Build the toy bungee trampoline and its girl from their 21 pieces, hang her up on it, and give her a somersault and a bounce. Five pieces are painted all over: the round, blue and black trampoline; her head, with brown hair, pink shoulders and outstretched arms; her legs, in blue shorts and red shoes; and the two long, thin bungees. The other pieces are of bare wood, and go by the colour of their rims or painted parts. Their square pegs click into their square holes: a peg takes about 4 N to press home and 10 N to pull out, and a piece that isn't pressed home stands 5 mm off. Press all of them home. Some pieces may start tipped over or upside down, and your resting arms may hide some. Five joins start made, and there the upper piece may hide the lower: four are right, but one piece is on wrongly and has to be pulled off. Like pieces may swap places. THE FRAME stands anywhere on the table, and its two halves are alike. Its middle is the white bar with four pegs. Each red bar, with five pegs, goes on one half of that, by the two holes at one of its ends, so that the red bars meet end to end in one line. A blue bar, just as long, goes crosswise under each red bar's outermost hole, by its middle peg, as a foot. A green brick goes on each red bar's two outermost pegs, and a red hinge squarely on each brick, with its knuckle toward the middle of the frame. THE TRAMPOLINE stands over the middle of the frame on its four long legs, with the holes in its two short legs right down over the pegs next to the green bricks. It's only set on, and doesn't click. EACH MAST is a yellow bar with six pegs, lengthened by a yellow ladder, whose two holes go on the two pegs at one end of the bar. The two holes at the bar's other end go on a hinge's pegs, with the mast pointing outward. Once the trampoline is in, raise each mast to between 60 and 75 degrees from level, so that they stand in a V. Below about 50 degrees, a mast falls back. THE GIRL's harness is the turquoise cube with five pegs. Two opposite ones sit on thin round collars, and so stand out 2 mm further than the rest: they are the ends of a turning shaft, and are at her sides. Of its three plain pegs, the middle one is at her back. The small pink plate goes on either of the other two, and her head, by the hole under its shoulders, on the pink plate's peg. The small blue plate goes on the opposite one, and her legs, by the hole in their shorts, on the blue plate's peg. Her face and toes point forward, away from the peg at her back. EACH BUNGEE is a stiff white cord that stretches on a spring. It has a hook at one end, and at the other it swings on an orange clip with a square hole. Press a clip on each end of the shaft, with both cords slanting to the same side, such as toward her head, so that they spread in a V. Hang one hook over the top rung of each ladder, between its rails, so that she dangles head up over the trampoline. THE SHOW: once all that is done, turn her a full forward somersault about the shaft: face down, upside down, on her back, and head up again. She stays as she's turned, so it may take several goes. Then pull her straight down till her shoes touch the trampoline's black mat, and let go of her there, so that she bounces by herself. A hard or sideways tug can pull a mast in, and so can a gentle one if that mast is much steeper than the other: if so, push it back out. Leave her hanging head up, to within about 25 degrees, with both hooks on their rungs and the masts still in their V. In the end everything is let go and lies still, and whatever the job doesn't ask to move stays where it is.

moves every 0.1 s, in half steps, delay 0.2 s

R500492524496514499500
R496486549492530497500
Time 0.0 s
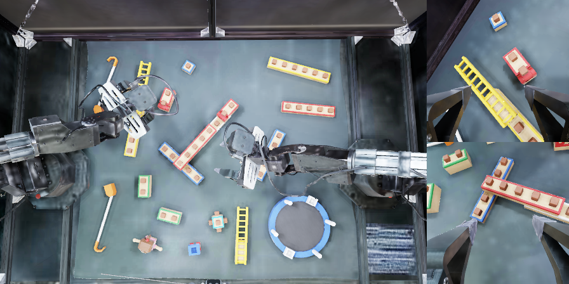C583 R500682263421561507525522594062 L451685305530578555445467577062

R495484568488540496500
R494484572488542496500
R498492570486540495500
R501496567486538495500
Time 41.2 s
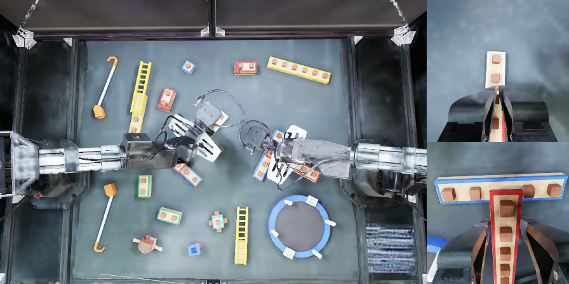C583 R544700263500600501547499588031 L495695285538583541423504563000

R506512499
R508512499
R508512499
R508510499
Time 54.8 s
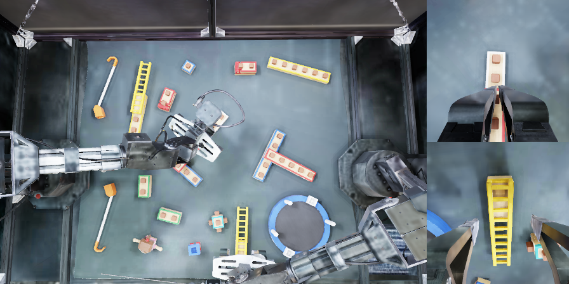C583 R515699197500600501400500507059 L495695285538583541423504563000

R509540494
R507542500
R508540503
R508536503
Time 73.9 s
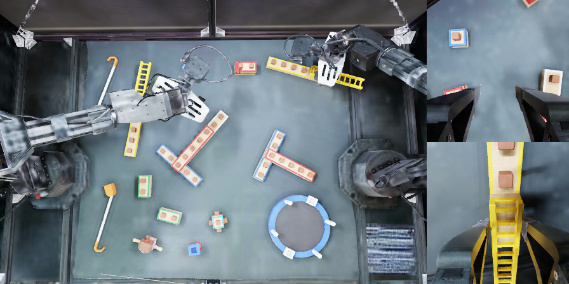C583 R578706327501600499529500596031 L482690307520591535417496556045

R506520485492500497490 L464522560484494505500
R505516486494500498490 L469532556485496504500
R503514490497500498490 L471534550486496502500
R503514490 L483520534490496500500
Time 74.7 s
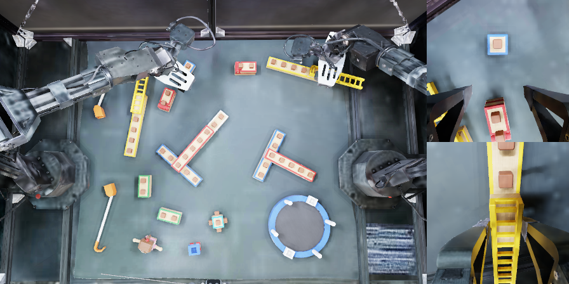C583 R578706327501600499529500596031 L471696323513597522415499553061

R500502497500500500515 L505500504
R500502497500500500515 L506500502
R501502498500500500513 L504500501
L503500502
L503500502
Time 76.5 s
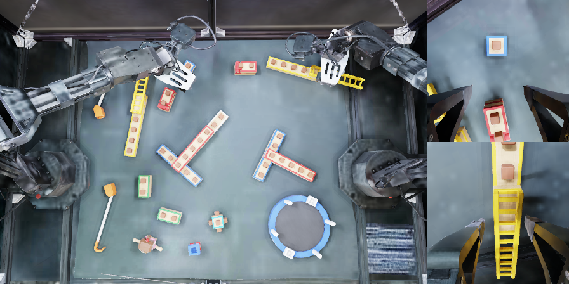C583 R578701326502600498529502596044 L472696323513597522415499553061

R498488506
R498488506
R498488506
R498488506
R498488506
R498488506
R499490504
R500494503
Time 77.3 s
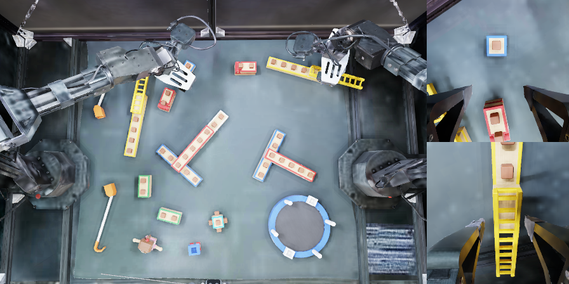C583 R578700326501600498529501596044 L472696323513597522415499553061

R499496502
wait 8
L513510519
L523518539
L526528549
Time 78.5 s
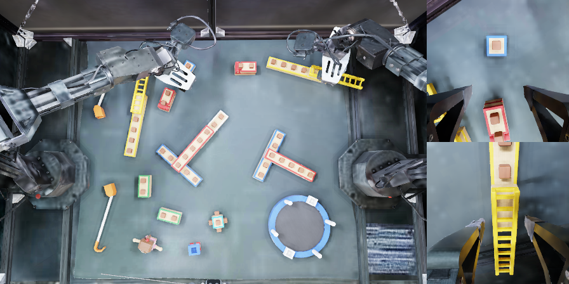C583 R578699326501600499529500596044 L472696323513597522415499553061

L521528552
L511520540
L506522526
L503526517
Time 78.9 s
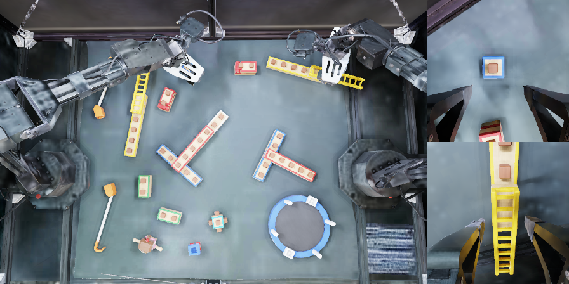C583 R578699326501600499529500596044 L477701330513597522415500553061

L502528514
L500516510
L499512512
L499510512
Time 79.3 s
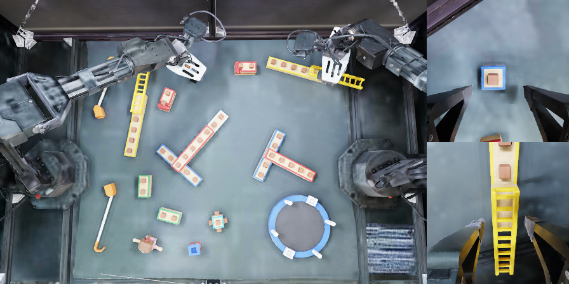C583 R578699326501600499529500596044 L478706332513597522415500553061

L497512510
L499512512
L499512512
L496512512
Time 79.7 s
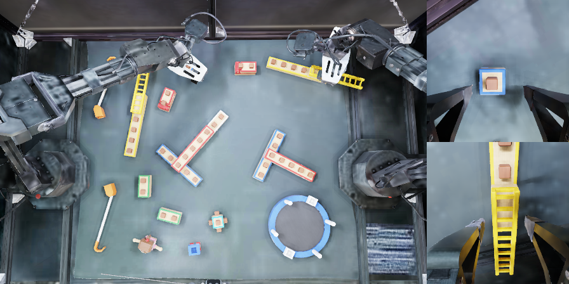C583 R578699326501600499529500596044 L479708332513597521415500553061

L496506512
L496502509
L496500509
L496500509
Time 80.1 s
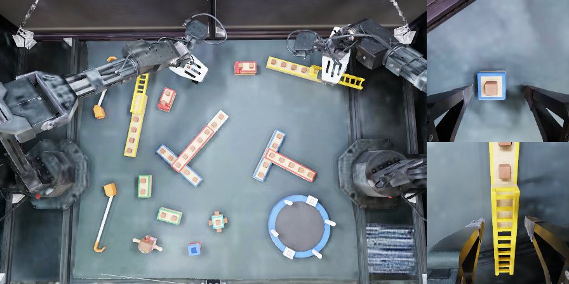C583 R578699326501600499529500596044 L479710333513597522415500553061

L494500508
L494500508
L494500508
L494500508
L494500508
L494500508
L494500505
L495500504
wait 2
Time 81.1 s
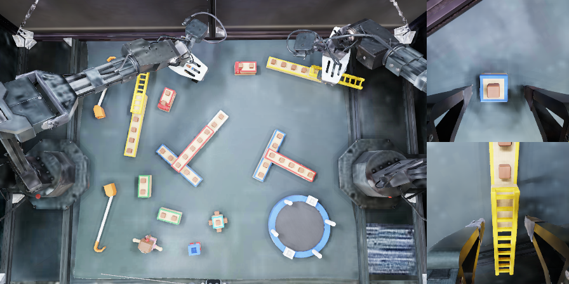C583 R578699326501600499529500596044 L479710334513597522415500553061

L498500499499500502460
L498500499499500502460
L500500500500500500460
L501500498500500500470
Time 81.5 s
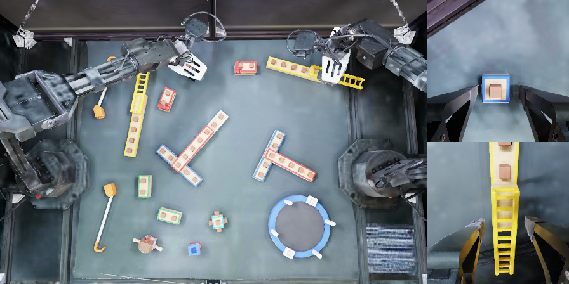C583 R578699326501600499529500596044 L478710334513597522415500553047

L501500498500500500471
L501498498500500500471
hold
hold
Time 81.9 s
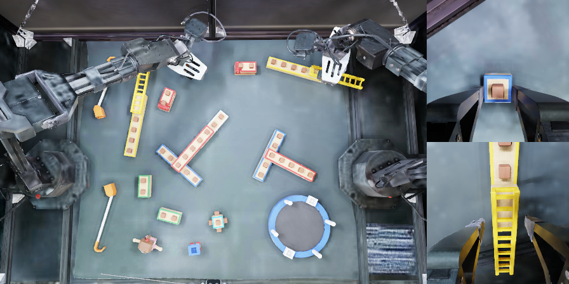C583 R578699326501600499529500596044 L478710334513597522415499553030

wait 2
L516466482500510500490
L532434466500518500490
L549428449501526498490
L563436437501532496490
L554456443500530497490
L552464442500528497490
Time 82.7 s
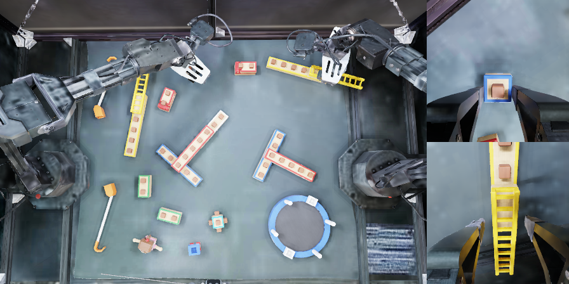C583 R578699326501600499529500596044 L482704329513597520421498562030

L554464440500530497490
L548470444500528497490
L550474438500530497490
L548478434501532498490
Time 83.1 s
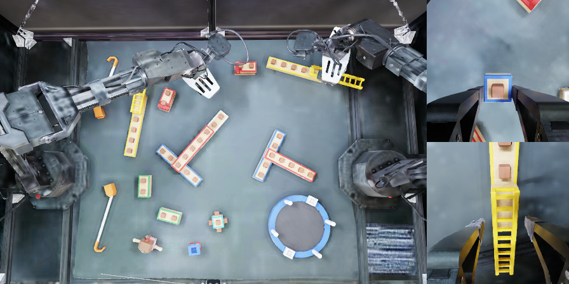C583 R578699326501600499529500596044 L489701320515597516432498573030

L544480440501526498490
L543484435500528497490
L543488430498532499490
L539492437498528499490
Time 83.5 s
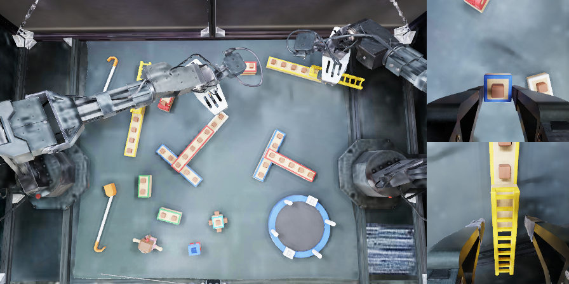C583 R578699326501600499529500596044 L496698310518597514446498584030

L538494431498528499490
L537494425498530499490
L534492433498528499490
L532494429498528499490
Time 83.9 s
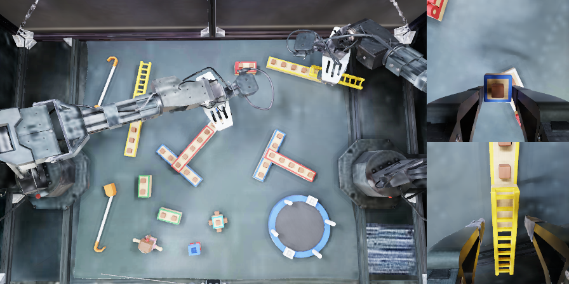C583 R578699326501600499529500596044 L502697299519598510462498592030

L534494423498530499490
L528496431498528499490
L530494425498530499490
L528494421498530499490
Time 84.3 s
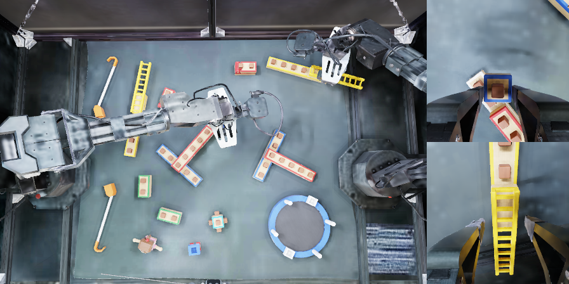C583 R578699326501600499529500596044 L507697286520598505481499598030

L525496429498526499490
L522496425500528497490
L522498419498532499490
L520496428498528499490
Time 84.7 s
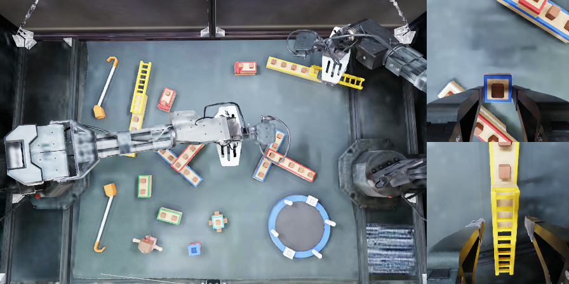C583 R578699326501600499529500596044 L511697274521598501498499600030

L518498421497528498490
L517496419497530498490
L515498425497528498490
L513498418498530496490
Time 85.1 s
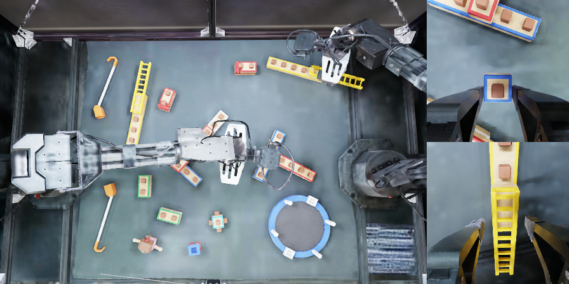C583 R578699326501600499529500596044 L513697264520598498514499599030

L511498414497530498490
L511496424497526498490
L507498419498528499490
L505500415500532497490
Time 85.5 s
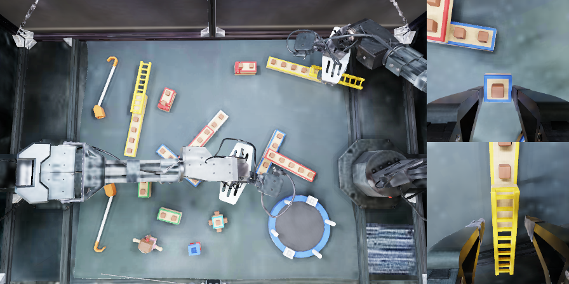C583 R578699326501600499529500596044 L515698249520598493534500594030

L503500421497528498490
L501500417497528498490
L500500418497530498490
L499500423497528498490
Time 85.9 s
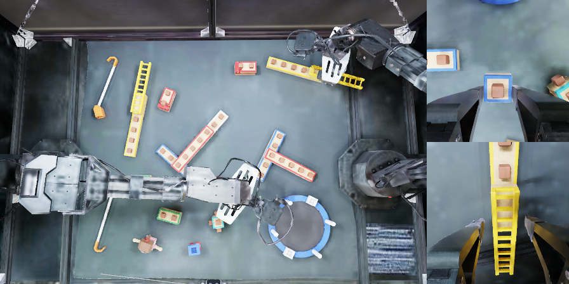C583 R578699326501600499529500596044 L515699238519598490548500588030

L496500418497528498490
L494504414497530498490
L494502419497528498490
L490504416497528498490
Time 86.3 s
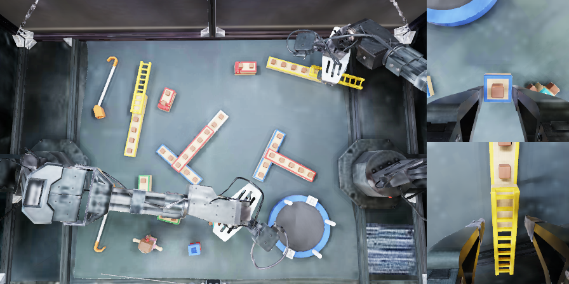C583 R578699326501600499529500596044 L515700224517598486564500577030

L488504415495530496490
L489504420495528496490
L487508426497526498490
L488510435497522498490
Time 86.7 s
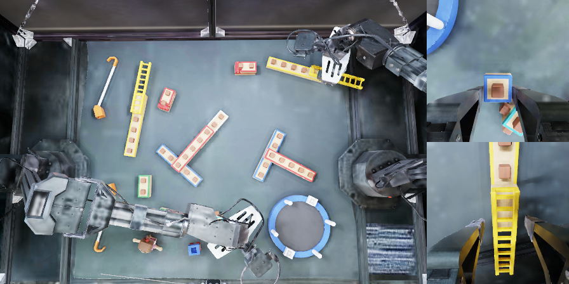C583 R578699326501600499529500596044 L512703211514597482577500564030

L490510443497518498490
L492508453497514498490
L495504459497512498490
L498500469497510498490
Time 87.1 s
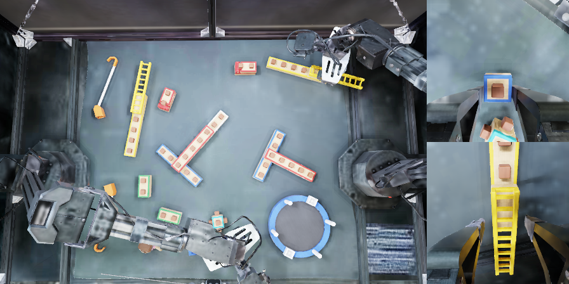C583 R578699326501600499529500596044 L510706202512597480584500554030

L499504477497506498490
L501506486
L501508488
L498510489
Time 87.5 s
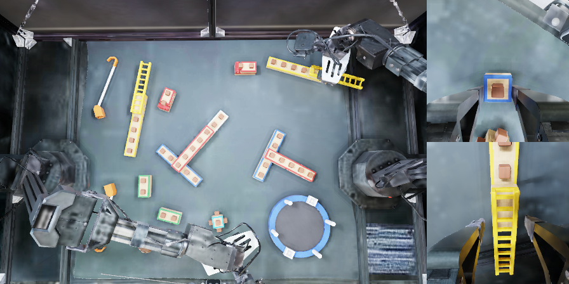C583 R578699326501600499529500596044 L509707199512597479587500550030

L494514491
L494514491
L494510491
L494504491
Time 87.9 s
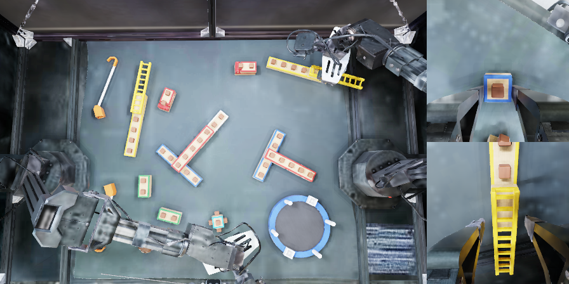C583 R578699326501600499529500596044 L510709198513597479587499550030

L494502491
L494504491
L494502491
L494502491
L494502491
L494502491
L494502491
L494502491
L495502494
L493502493
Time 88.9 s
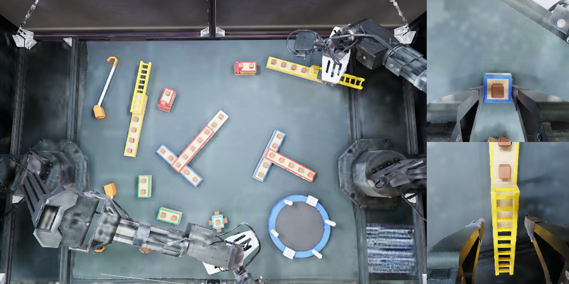C583 R578699326501600499529500596044 L510710198513597478587499550030

L495502494
L495502494499500502515
L495502494499500502515
L495504494499500502512
L496504499
L496504499
